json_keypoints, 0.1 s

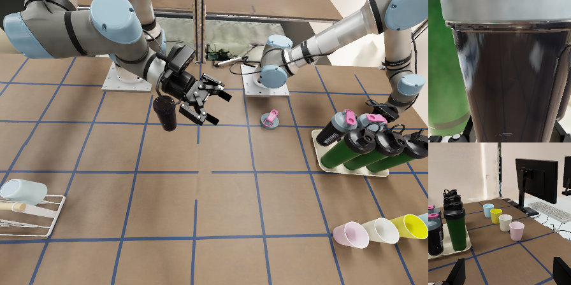R 503 77 331, 40 88 -26, 91 -42 0, 88. L 411 680 50, 49 -83 -26, -86 -50 0, 69. Camera 819 15 709, -50 7 -86, 2 100 6
{"right": {"points": [454.5, -28.4, 362.9, 453.8, 99.2, 331.2, 551.7, 54.4, 331.3]}, "left": {"points": [352.0, 780.0, 80.8, 372.0, 657.3, 49.9, 449.2, 702.4, 50.2]}}

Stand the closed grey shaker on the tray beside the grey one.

{"right": {"points": [454.5, -28.4, 363.0, 453.8, 99.3, 331.3, 551.8, 54.4, 331.4]}, "left": {"points": [352.2, 779.6, 80.9, 387.1, 665.6, 50.1, 434.4, 693.3, 50.3]}}
